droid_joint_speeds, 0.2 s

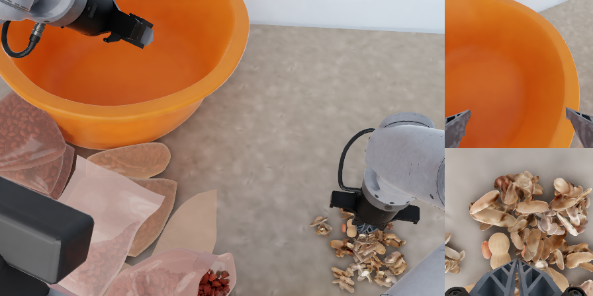R joints 9 -63 -62 -74 142 39 -11, 449 -238 23, 0 0 -100, 20 -98 0, 0. L joints 31 -28 -44 -121 -146 48 82, 459 196 319, 58 -8 -81, -14 -99 0, 83. Camera 1 -166 856, 51 23 -83, 41 -91 0

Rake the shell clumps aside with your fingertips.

[0.07, 0.10, -0.04, -0.21, -0.02, -0.10, -0.06, 1.00, 0.00, 0.00, 0.00, 0.00, 0.00, 0.00, 0.00, 0.00]
